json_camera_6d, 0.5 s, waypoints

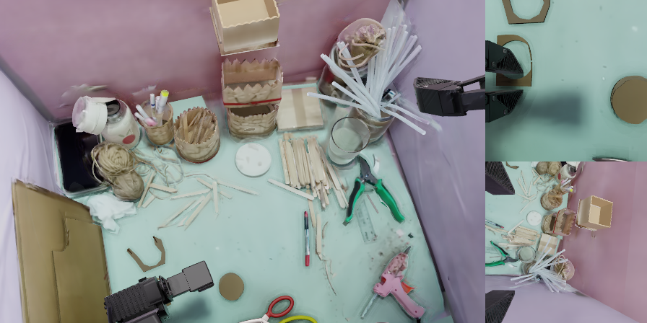R 234 -100 542, -21 -21 95, 93 -35 13, 108. L -173 299 1046, 0 32 95, 40 87 -30, 23. Camera 1104, 0 -33 -95
{"right": {"position": [0.234, -0.100, 0.542], "rotation": [-0.312, -0.911, -0.269, 0.926, -0.355, 0.128], "gripper": 0.108}, "left": {"position": [-0.173, 0.299, 1.046], "rotation": [0.918, -0.375, 0.128, 0.397, 0.869, -0.296], "gripper": 0.023}}

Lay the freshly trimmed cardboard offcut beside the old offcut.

{"right": {"position": [0.234, -0.100, 0.542], "rotation": [-0.312, -0.911, -0.269, 0.926, -0.355, 0.128], "gripper": 0.108}, "left": {"position": [-0.173, 0.284, 1.003], "rotation": [0.919, -0.374, 0.128, 0.392, 0.902, -0.180], "gripper": 0.064}}
